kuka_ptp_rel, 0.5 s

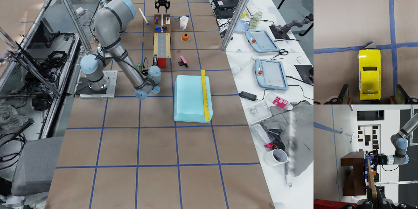R joints 60 -60 120 -61 -28 -271, 426 -188 102, 3 100 0, 0 0 100, 7. L joints -69 -100 -119 -49 90 -64, 494 426 80, 0 0 -100, 100 -7 0, 70. Camera 434 -1117 997, 0 49 -87, 100 -1 -1

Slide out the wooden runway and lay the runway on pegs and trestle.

R: PTP_REL {A1 -0.01, A2 1.25, A3 0.06, A4 -1.31, A5 -0.01, A6 0.01}
R: GRIP(0.0)
L: GRIP(70.0)
